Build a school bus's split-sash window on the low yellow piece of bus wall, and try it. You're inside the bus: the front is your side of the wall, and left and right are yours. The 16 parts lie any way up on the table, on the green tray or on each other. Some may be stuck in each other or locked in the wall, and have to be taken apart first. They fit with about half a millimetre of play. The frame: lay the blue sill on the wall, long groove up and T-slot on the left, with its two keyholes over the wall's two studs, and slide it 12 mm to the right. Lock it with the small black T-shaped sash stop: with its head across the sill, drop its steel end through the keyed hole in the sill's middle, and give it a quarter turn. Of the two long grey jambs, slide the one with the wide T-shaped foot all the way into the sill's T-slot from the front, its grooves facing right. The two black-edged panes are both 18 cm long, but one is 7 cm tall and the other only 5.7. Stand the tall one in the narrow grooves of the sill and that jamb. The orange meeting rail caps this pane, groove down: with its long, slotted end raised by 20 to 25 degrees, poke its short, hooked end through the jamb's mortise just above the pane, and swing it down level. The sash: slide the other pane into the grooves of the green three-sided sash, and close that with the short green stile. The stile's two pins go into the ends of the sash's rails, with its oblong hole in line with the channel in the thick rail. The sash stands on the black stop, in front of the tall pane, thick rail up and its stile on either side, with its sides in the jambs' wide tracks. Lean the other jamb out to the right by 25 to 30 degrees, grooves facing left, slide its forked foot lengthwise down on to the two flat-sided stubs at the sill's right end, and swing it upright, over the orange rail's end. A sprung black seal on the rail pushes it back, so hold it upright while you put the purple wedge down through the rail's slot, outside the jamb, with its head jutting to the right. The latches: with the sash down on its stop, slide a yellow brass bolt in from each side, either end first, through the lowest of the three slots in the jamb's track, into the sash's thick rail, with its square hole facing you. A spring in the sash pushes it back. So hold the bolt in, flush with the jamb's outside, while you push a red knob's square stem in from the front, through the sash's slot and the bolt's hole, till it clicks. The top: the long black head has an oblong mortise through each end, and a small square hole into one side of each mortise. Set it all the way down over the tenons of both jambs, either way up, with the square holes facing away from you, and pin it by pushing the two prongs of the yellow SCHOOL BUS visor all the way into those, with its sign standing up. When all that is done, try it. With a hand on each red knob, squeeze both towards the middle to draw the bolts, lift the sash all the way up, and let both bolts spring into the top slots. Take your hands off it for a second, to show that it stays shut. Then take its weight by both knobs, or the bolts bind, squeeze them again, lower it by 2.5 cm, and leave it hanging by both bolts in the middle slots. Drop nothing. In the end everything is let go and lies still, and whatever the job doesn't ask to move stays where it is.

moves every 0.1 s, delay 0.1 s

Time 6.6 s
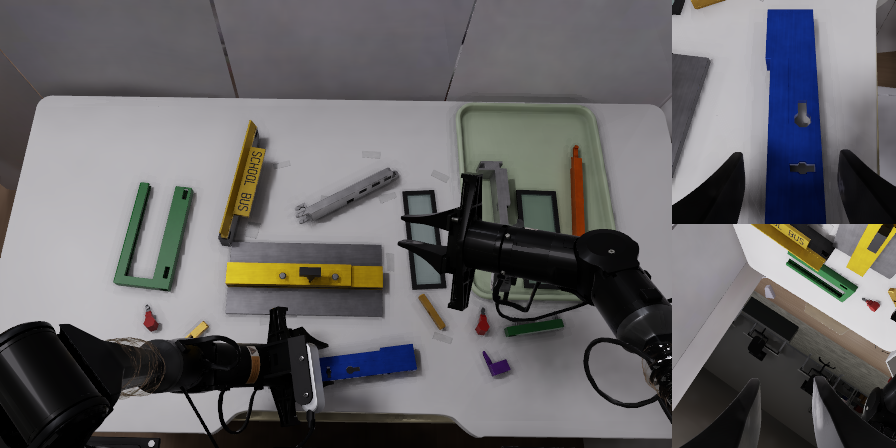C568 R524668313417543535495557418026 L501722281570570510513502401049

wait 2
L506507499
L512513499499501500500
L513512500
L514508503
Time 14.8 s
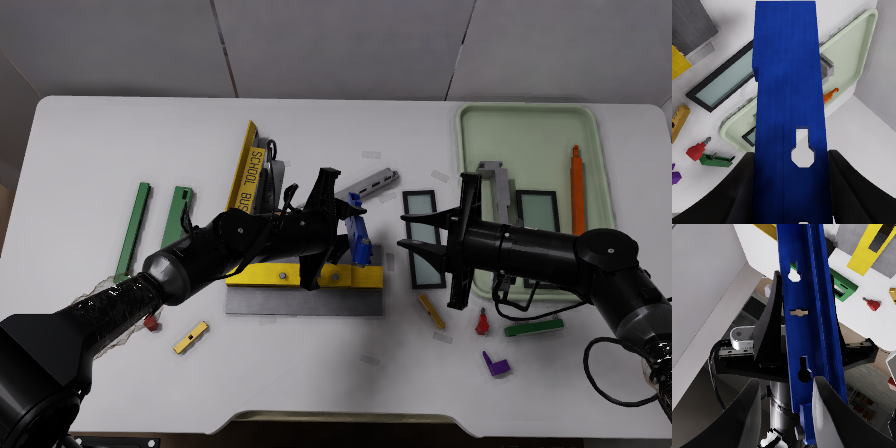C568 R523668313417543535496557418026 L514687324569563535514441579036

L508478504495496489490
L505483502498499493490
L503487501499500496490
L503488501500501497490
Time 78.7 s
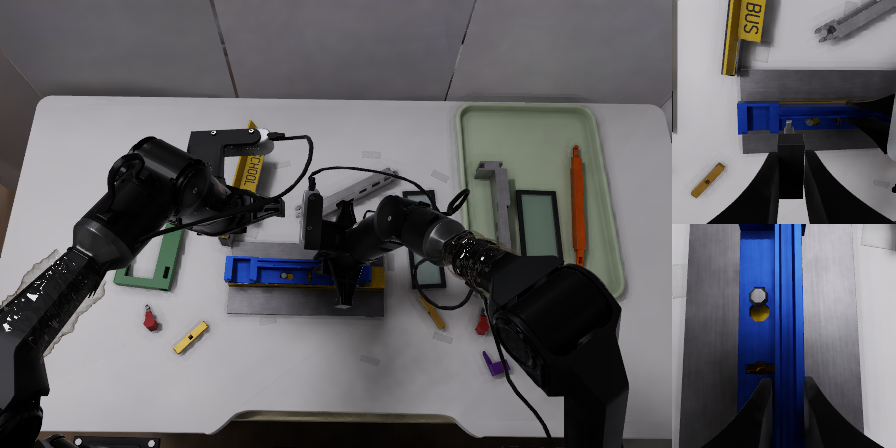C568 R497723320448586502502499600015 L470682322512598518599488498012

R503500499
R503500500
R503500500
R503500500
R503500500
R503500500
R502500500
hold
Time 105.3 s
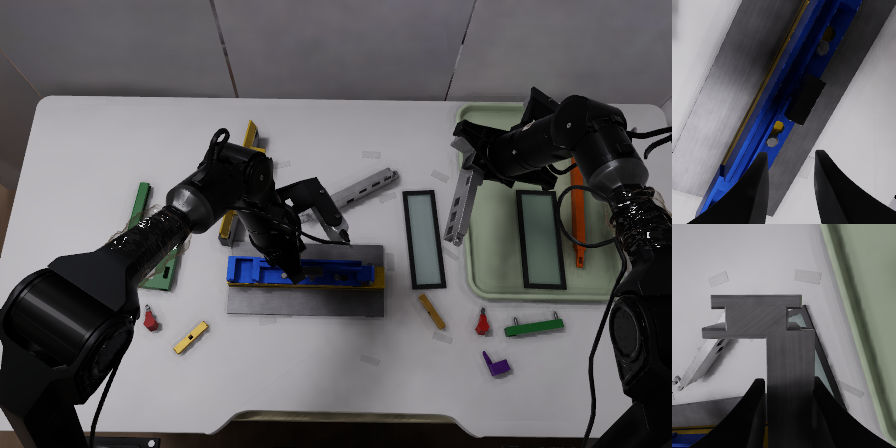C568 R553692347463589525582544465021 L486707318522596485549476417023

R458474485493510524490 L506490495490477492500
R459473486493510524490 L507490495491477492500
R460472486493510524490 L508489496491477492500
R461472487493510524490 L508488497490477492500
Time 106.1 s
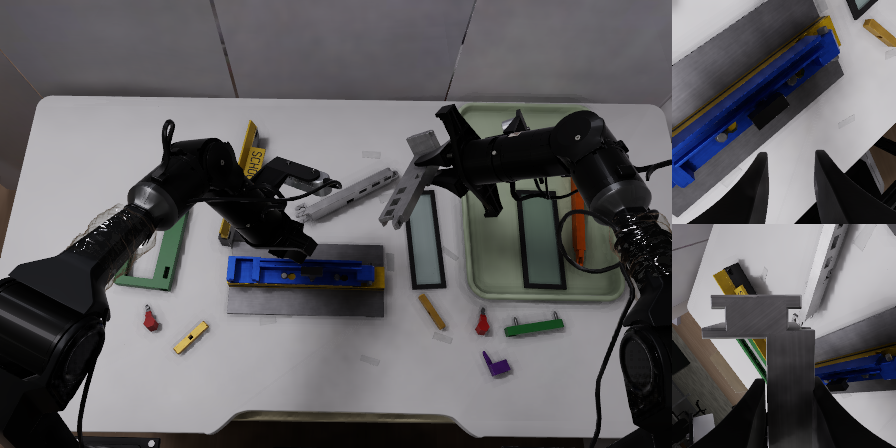C568 R531679339432568526544566440021 L490699317545588483576452456023

R473474495492511524490 L510484500489478491500
R475476497492512523490 L510483500489478491500
R478480498491513523490 L510483501488478490500
R481483499491513522490 L510482502488479490500
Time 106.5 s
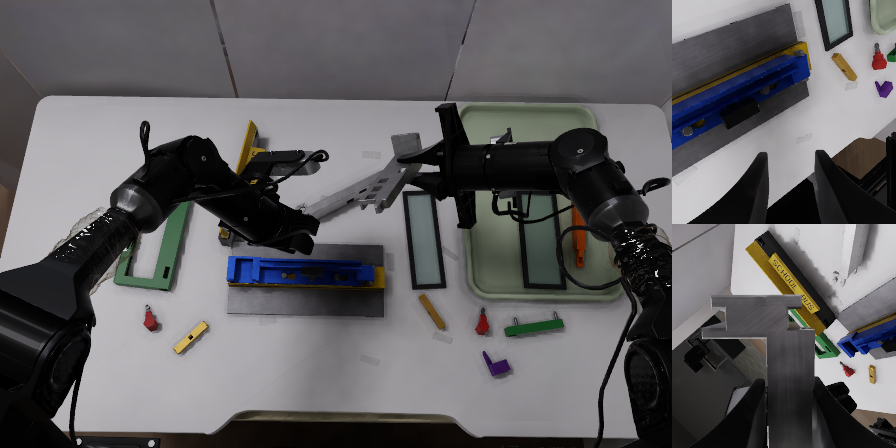C568 R524674337422554530520568429021 L493693317556581486579442480023

R486491500492511519490 L510481502488479490500
R489499501494509515490 L510481502488479490500
R492498501498506510490 L510480502488479489500
R494496501500503506490 L510479503487480489500
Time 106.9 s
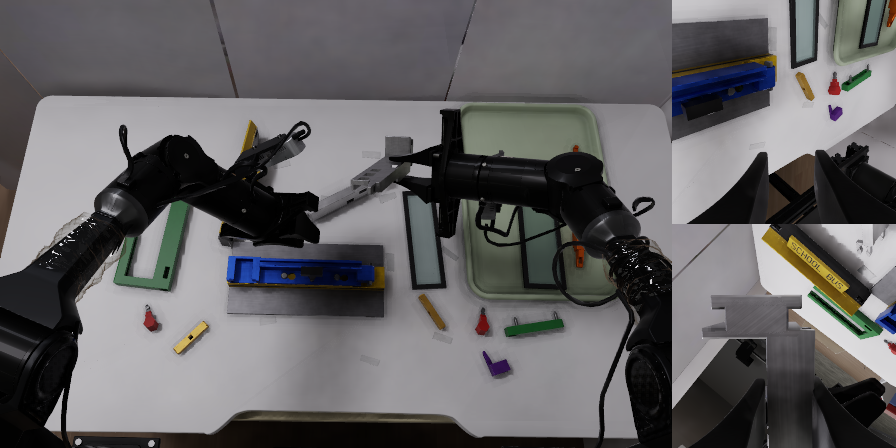C568 R521674337418545536500563422021 L496687318567574491574433505023

R494494501501501504490 L510479504487480489500
R494493501501500503490 L509478504487480489500
R495493500501499503490 L509478504486481488500
R495493500501499503490 L509478504486481488500
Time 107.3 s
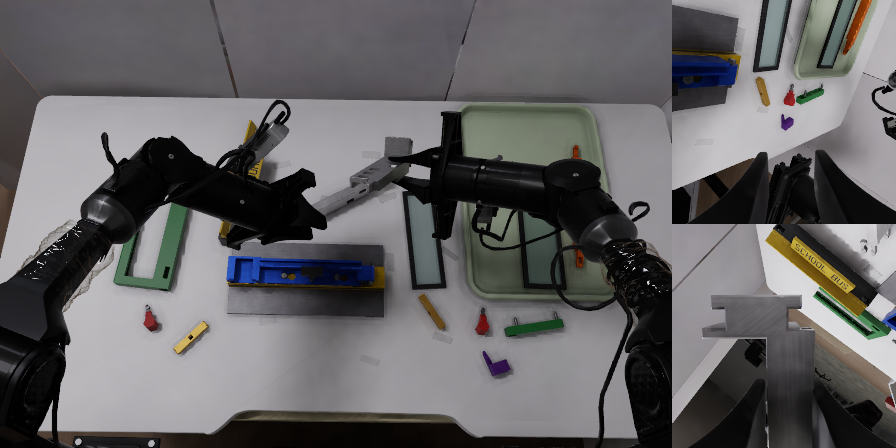C568 R521674338418545537499563422021 L499680320576565497563428529023

R495493500501499503490 L509478505486481488500
R495493500501499503490 L508477505486481488500
R495493500501499503490 L508477506486482487500
R495493500501499503490 L508477507485482487500
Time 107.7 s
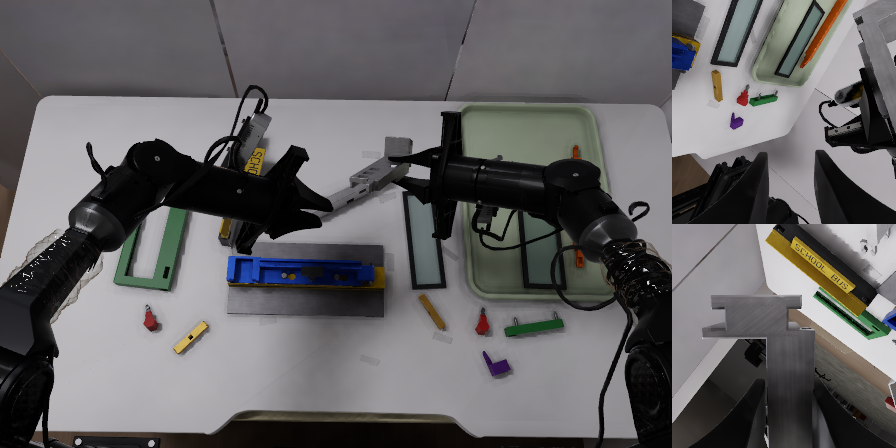C568 R521674338418544537499563422021 L501672322583555506545427551023

R495494500 L508478508485483486500
R496495499 L508478509485483486500
R496496499 L509481511486484487500
R497497499 L508484512488485489500
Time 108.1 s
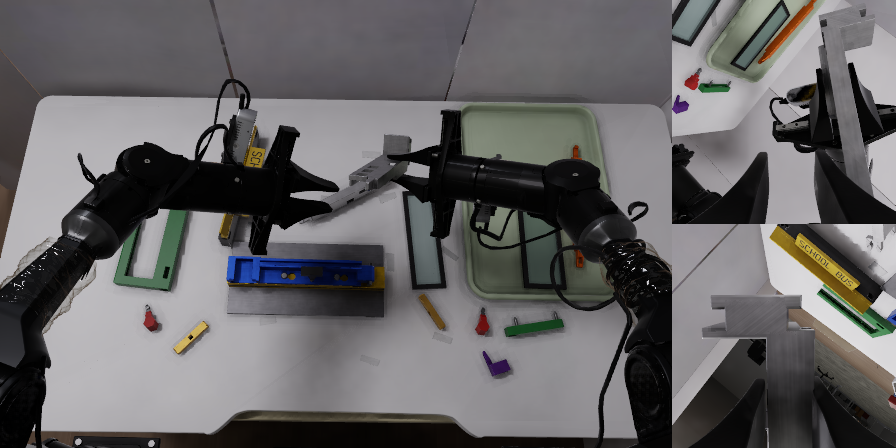C568 R521673338418543538498563423021 L504665325588545514524431568023

R497497499 L507488511490488491500
R498497499 L506493505493492494500
R498497499 L507496504495495496500
R497497499 L507498504496496497500
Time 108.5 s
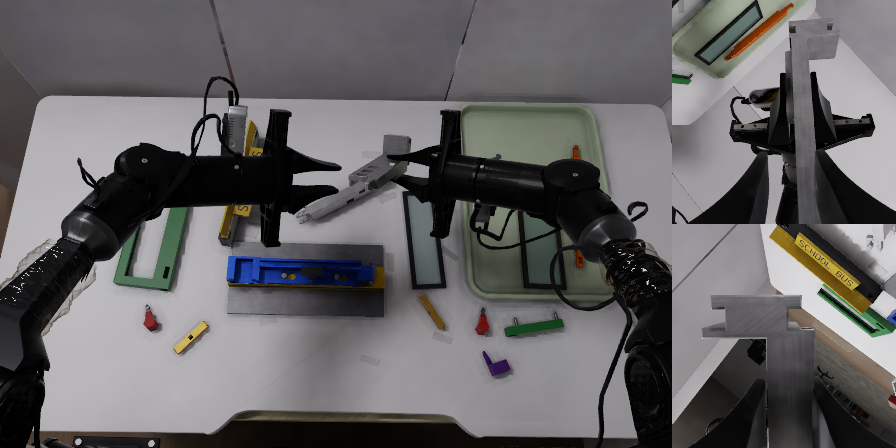C568 R521673338418543538498563423021 L505662329589540521511435575023

R497497499 L507499505497496497500
R498497499 L508499507497496497500
R498497499 L508499508497496497500
R498497499 L507500507497497498500
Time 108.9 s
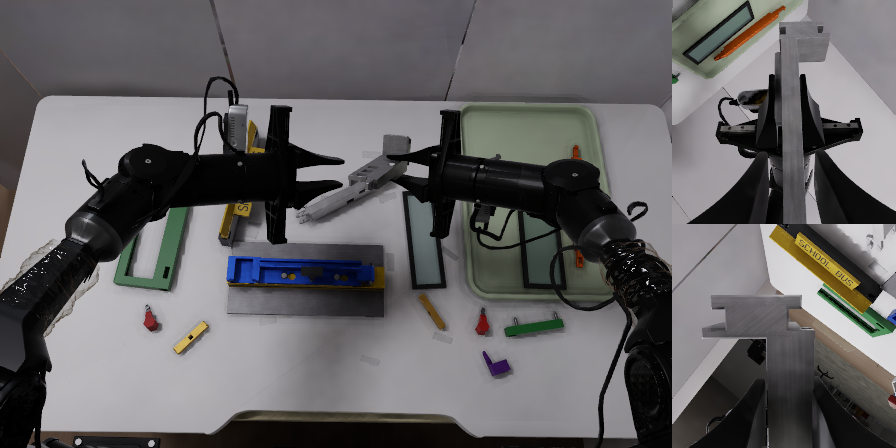C568 R521673338418543538498563423021 L506661331589538525506436577023

R498497499 L506501504498498499500
R498497499 L505502501
R498497499 L504502500
R499498500 L504502500
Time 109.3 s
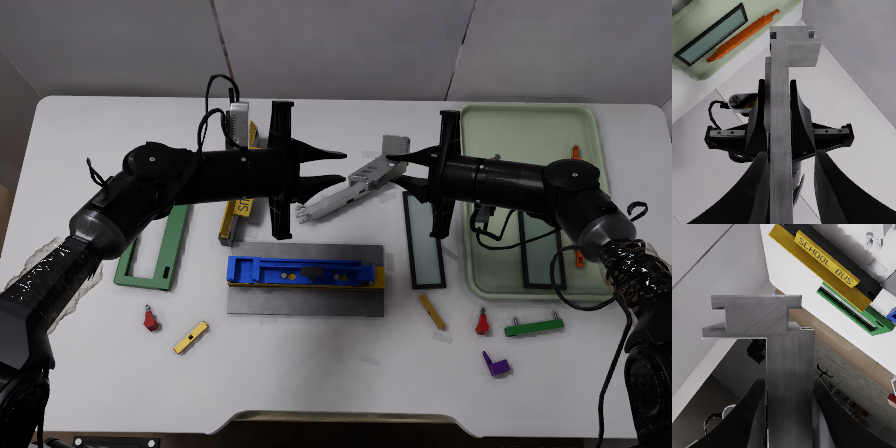C568 R520673338417543537498563423021 L507661332589538526505436577023

L504502500
L504502499
L504503499
L504503499
L504502499
L504503499
L504503499
L504503499
L504503499
L504503499
L503502499
L502502500
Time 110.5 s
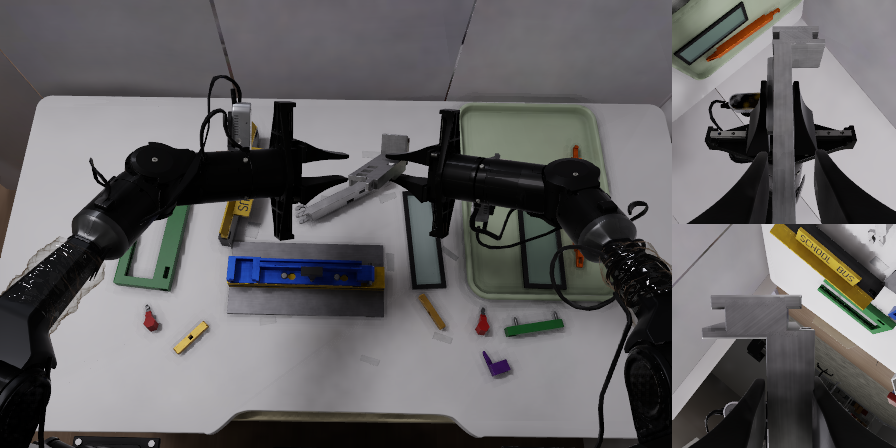C568 R520673338417542537498563423021 L508661332589538526504437578023

hold
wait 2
L505503501
L509506502
L512507503500499501500
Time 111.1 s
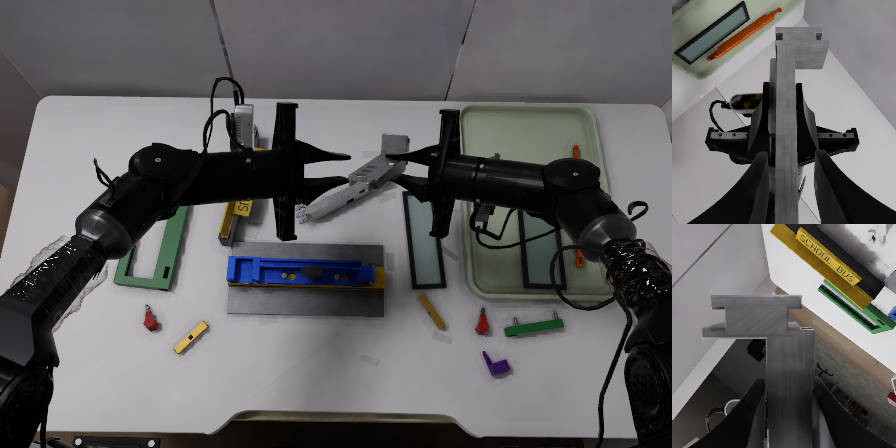C568 R520673338417542537498563423021 L509663332589538525504438578023

L513505504
L514504504
L514504505
L513504505
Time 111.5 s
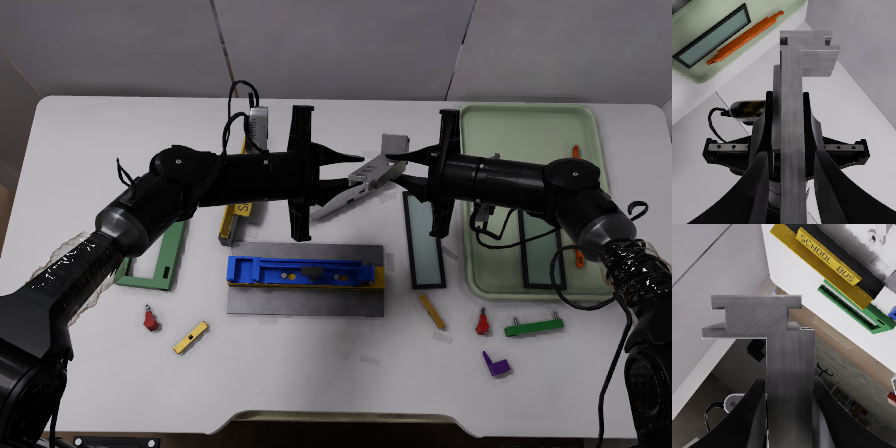C568 R520673338417542537498563423021 L514665333588539526504438578023

L512503504
L509502503
L507503503
L505504503
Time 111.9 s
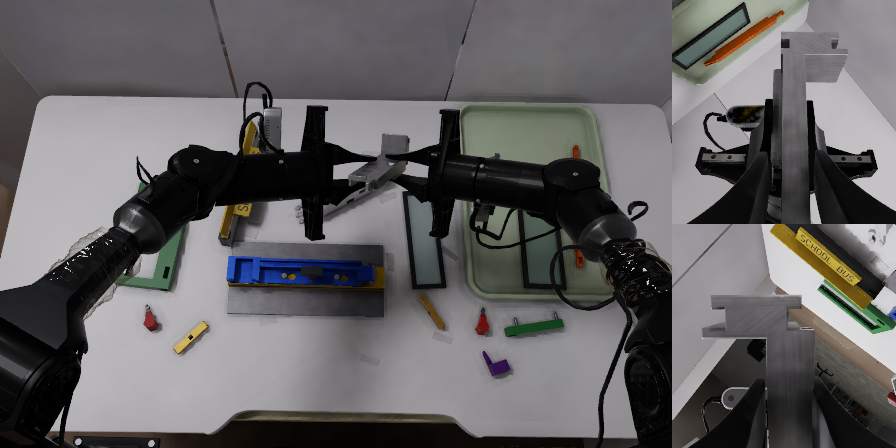C568 R520673338417542537498563423021 L517667334588539526504438579023

L504504503
L503502502
hold
L501496500
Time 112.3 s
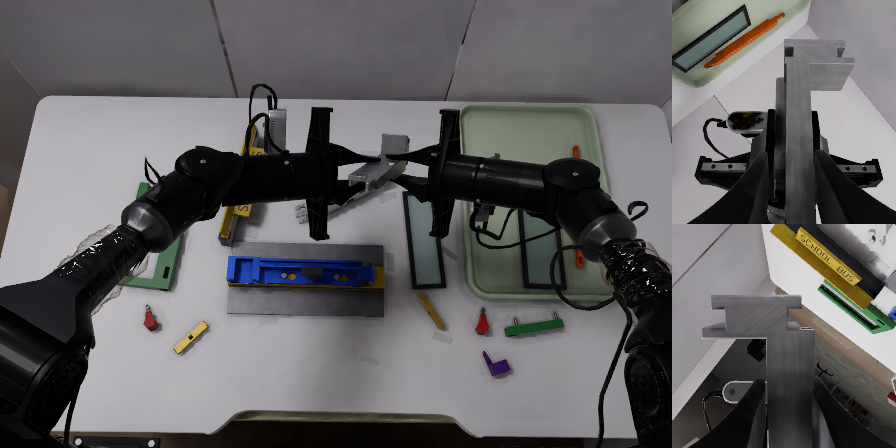C568 R520673338417542537498563423021 L518668334588539526504439579023

L501494500
L500495500
L500496500
L499498499
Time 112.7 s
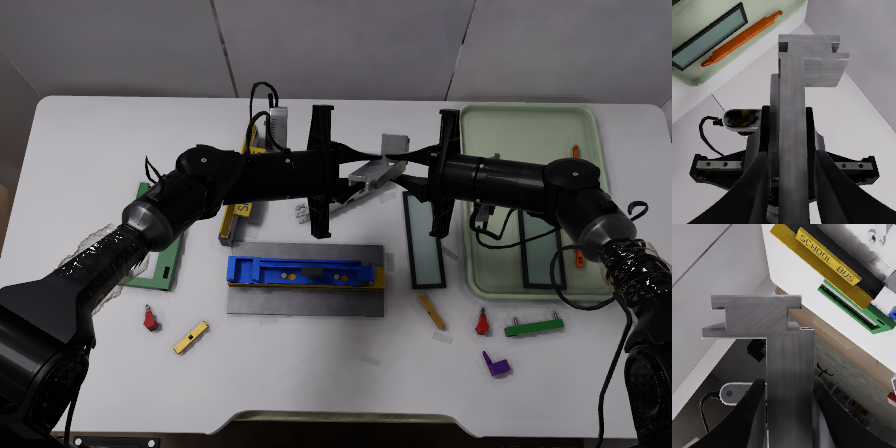C568 R520673338417542537498563423021 L518667335588539527503438579023

L499498499
L499499499
L499499499
L499499499
L499499499
L499499499
L499499499
L499498499
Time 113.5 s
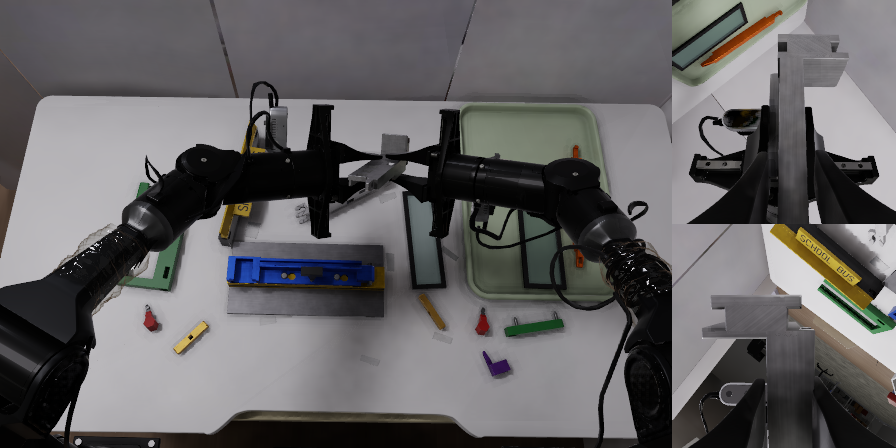C568 R520673338417542537498563423021 L518667335588539526504438579023

L499498499
L500498500
L500497500
L500497500501500500477
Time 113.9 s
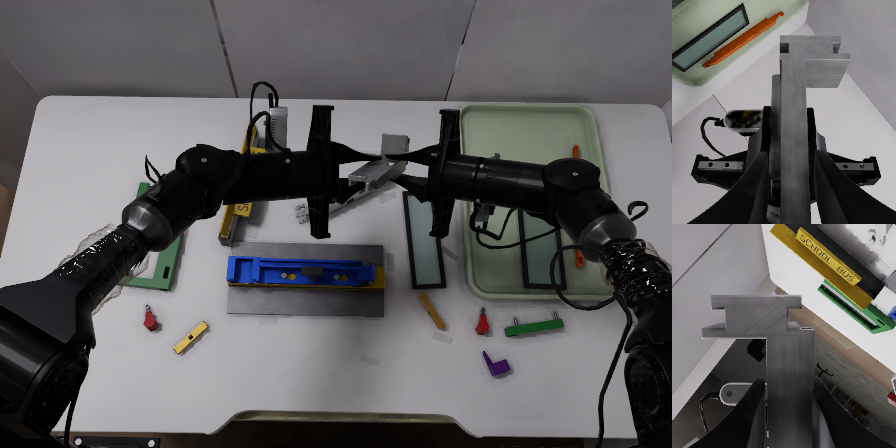C568 R520673338417542537498563423021 L518667335588539526504438579023

L500498500501500500477
L500498499500500500487
L500498499500500500487
L500498499500500500487
hold
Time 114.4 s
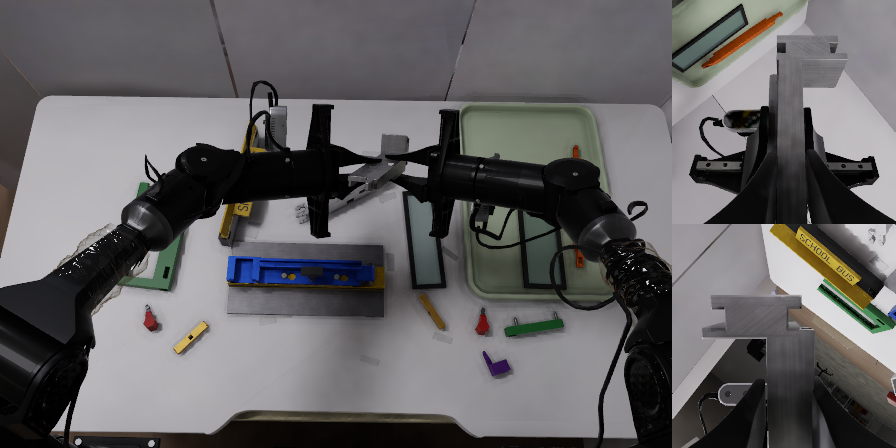C568 R520673338417542537498564423021 L518667335588539527504438578014

hold
hold
hold
R500500500500501500514
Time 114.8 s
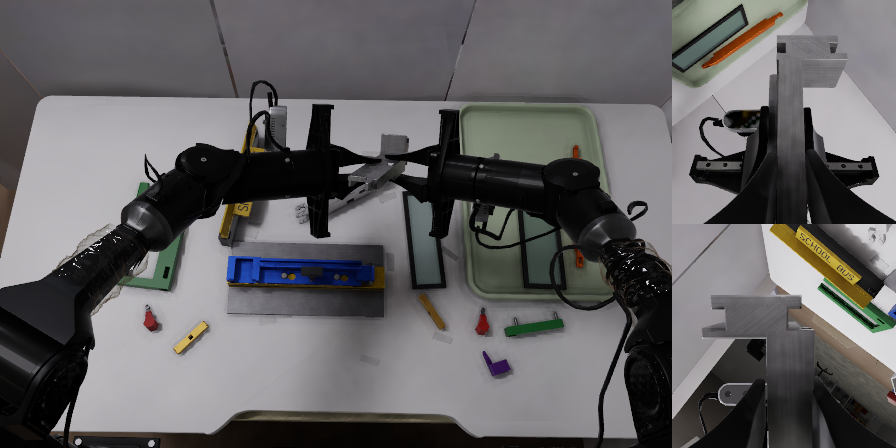C568 R520673338417542537498563423021 L518667335588540527504438578014

R500500500500501500513
R500500501500500500510
hold
R501503499
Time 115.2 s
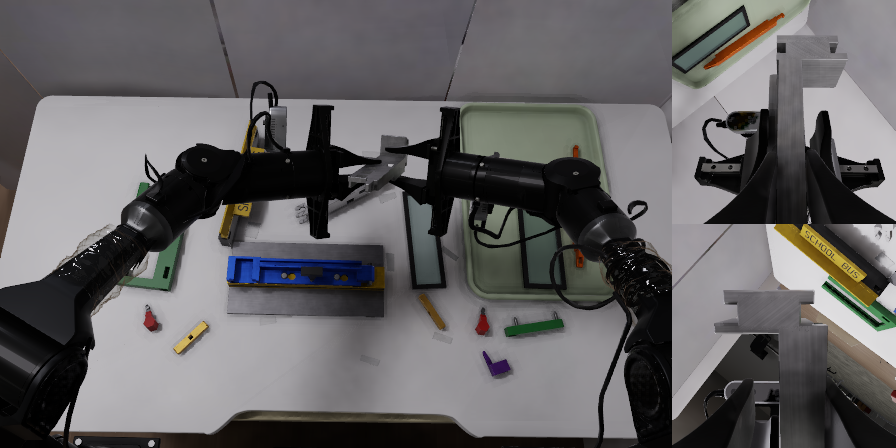C568 R520672338417541537497564423032 L518667334588540526505438578014

R501503499
R501504499
R501504499
R501504499
R501504499
R501504499
R501504499
R501503499
R501503499
R501503499
R500503499
R500503499
R500503499
R501503499
R509499496
R517494492500500498500
R523491489
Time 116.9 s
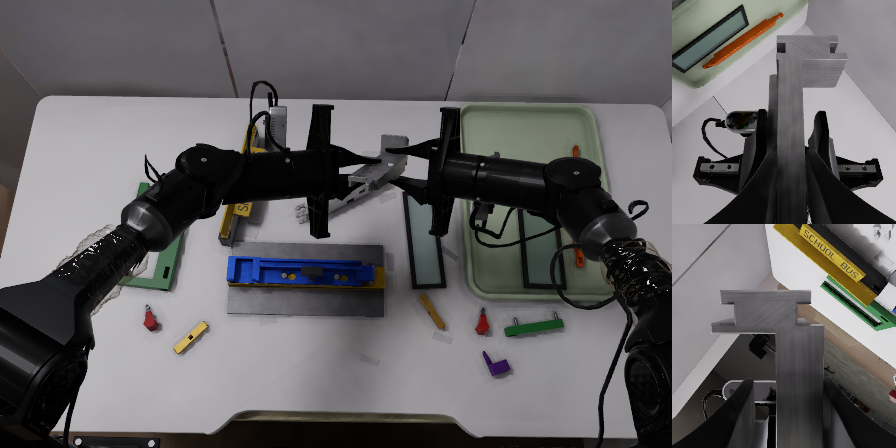C568 R521671338417541537498564424032 L518667335588540527504438578014

R526489487
R529504486500498493500 L498505491503506504490
R531519485501496487500 L496511483506511508490
R523522488501496487500 L496511484506511508490
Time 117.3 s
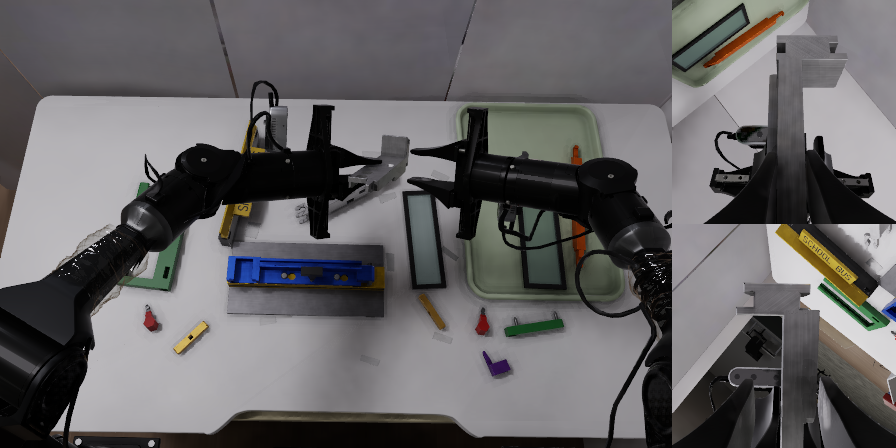C568 R530670334419545536503565424032 L518668333588541524509437577014

R522528488501494485500 L494514481508512510490
R523532488502492482500 L493515479510514512490
R518525490502493486500 L494511484508511509490
R521529491502492484509 L495513481509512510490
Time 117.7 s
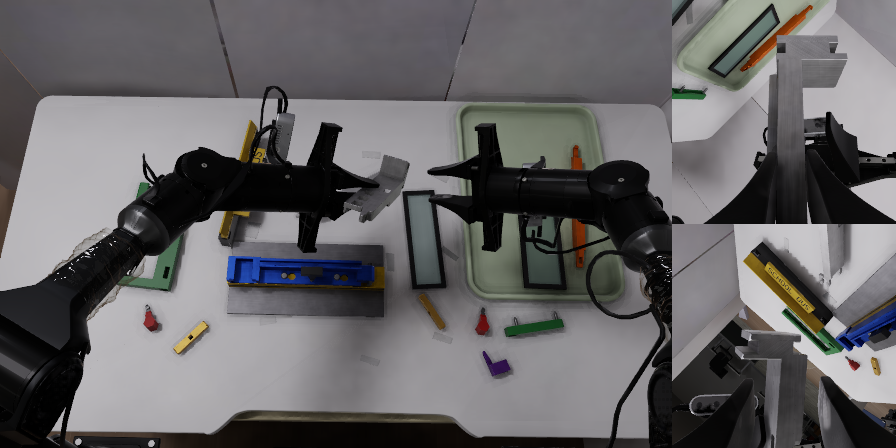C568 R537677331425558531520566427032 L516672326586548515526432569014

R524533491502491483509 L495515478510513511490
R519528493501494487500 L496512482508510509490
R522530492501493485507 L496513480509512510490
R526534492501491482507 L495515479510514511490
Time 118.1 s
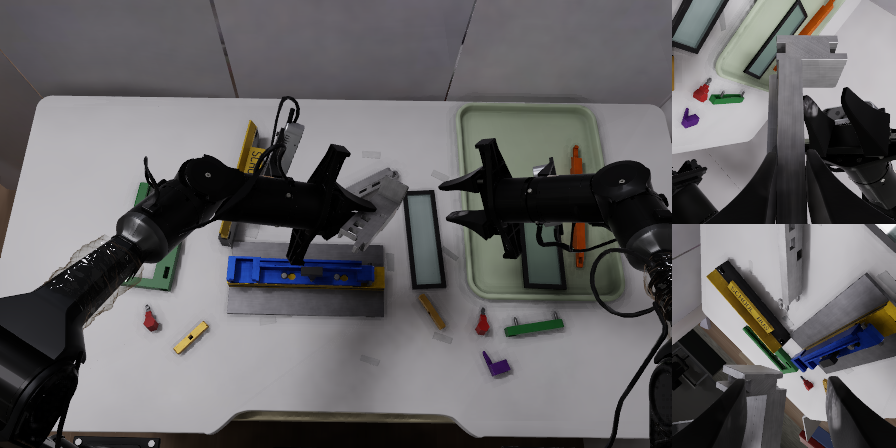C568 R542684328431567527536564432044 L515675320583555509540430559014

R533539491502489479509 L493518475512517513490
R537541492502488478506 L491520473512518513490
R538539492502487478509 L490520474513518513490
R538537492502487478507 L490520475513518513490
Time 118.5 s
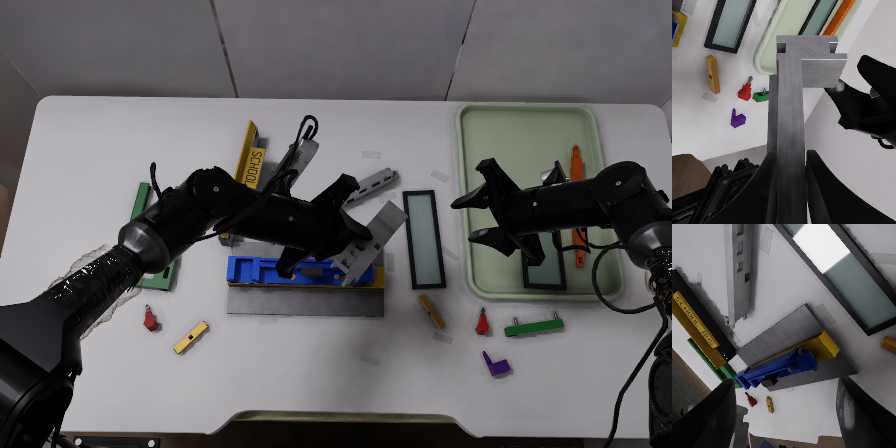C568 R552695325443580518559555440055 L513680312577564501558430540014

R539535492502486479510 L489520476513518513490
R540533493502486479507 L488519477513519513490
R541531492501485479509 L487519478513519513490
R541530492501485479507 L487519479513519512490
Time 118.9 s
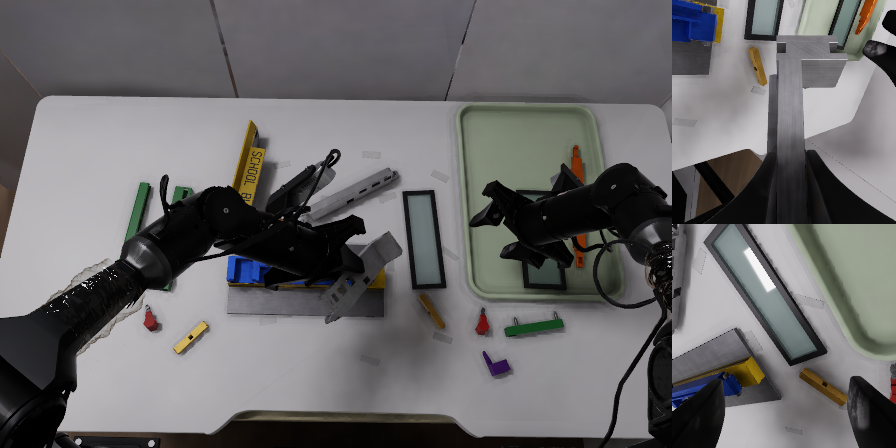C568 R564704322460591512578541453067 L510685303567574495573434517014

R541528492500484480510 L486519481512519512490
R541527493500483481507 L485519482512519512490
R541525493500483481508 L485519483512520512490
R541524494500482482506 L484518484512520511490
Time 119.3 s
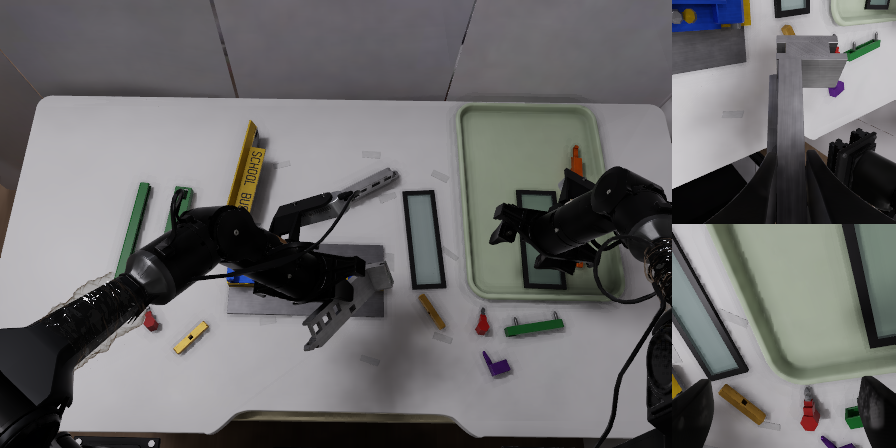C568 R576710319477597505592524470078 L506691296557582490582443492014

R541524495499482482500 L484518485512520511490
R541524495499481482500 L483517486512520511490
R534524496499484485500 L483517488512520511490
R527524497499487488500 L482516489512521511490
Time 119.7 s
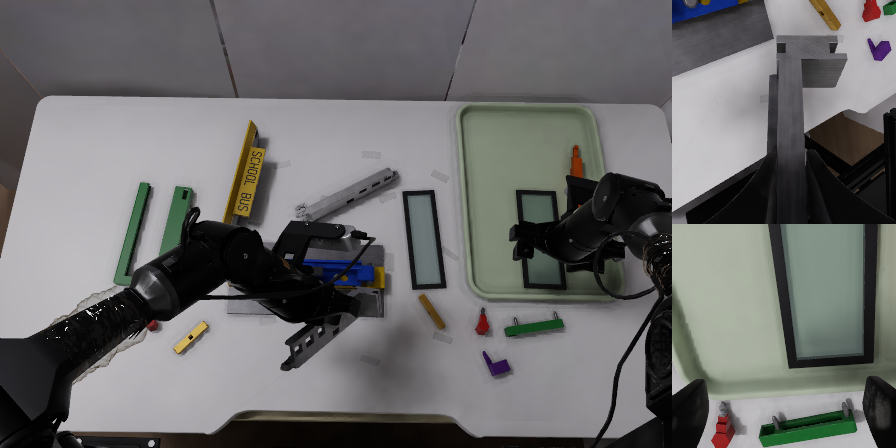C568 R589716318494600501599506489081 L501695291545588488582454467014

R517518497499492493500 L482516491512521511490
R509512498500496497500 L482515492512521511490
R505507498 L482515493511521510490
R503506499 L481514494511521510490
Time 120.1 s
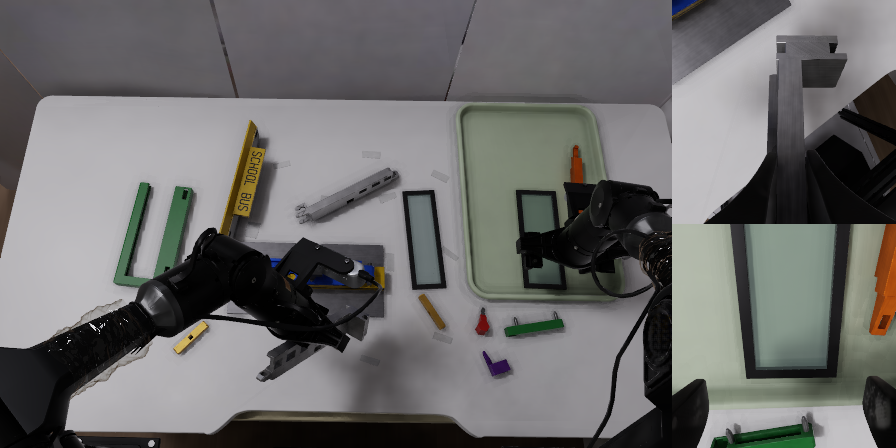C568 R592720317499600500600501496081 L496699286533594489576467444014

R503506499 L481513496511521510490
R502506498 L482513497511521511490
R502506498 L482512499511521511490
R502506498 L482512499511522510490
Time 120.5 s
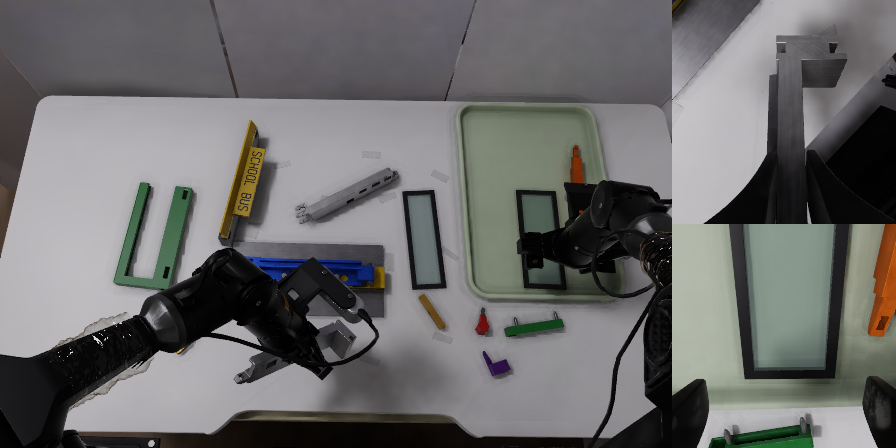C568 R592720317499600500600501496081 L491702284521598492563481424014

R502505499 L482511501511522510490
R502505499 L483510502511522510490
R502504499 L483509503511522510490
R502504499 L484509504510522510490
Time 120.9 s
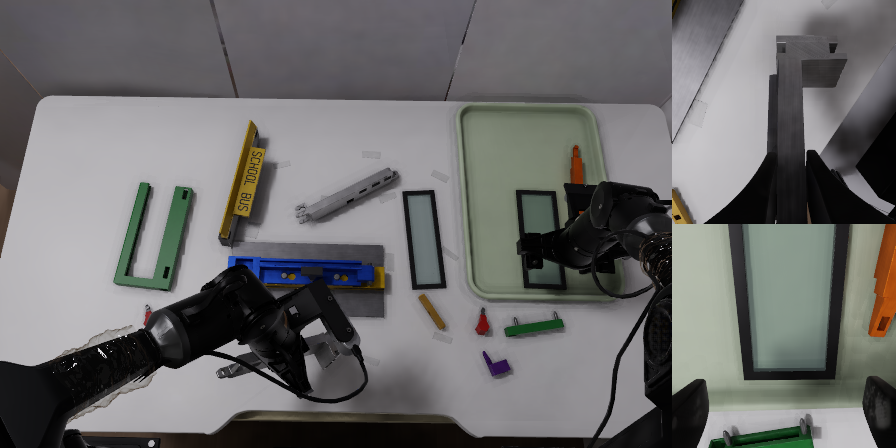C568 R592720317499600501600501496081 L486705283510599498543494410014

R502504499 L484508505510522510490
R501503499 L485508506510522510490
R501503499 L485507507510522510490
R501502499 L486506509510523510490
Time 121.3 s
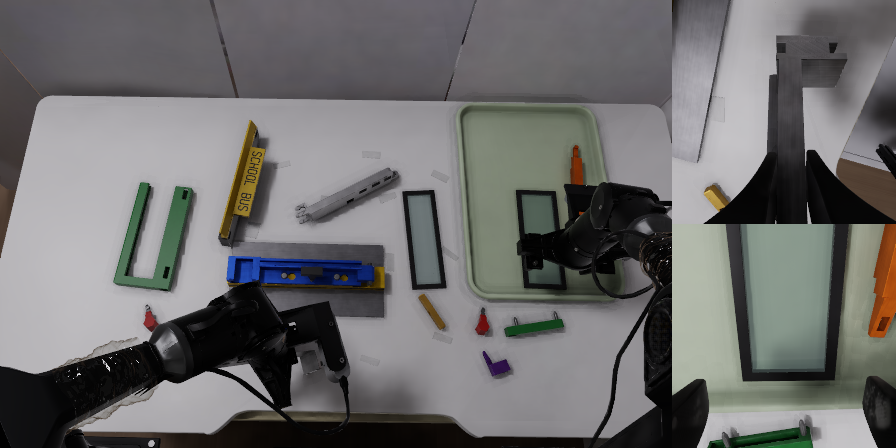C568 R593720317499600501600501496081 L482706283501600505521505402014

R501502499 L487505510510523511490
R501502499 L487504510511523511490
R501502499 L488504511510523511490
R501502499 L488504511510523511490
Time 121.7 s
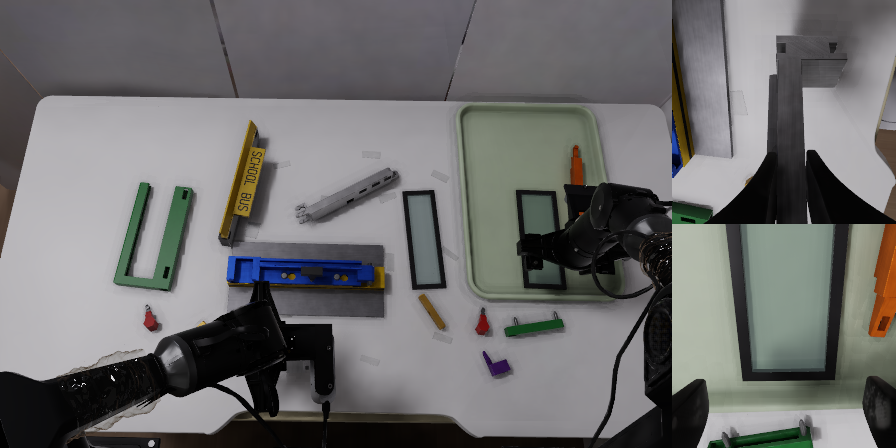C568 R593720317499600501600501496081 L478707285493599515496515401014

R501502500 L490503512510523510490
L491502513510523510490
L493501514510523510490
L495500514510524510490
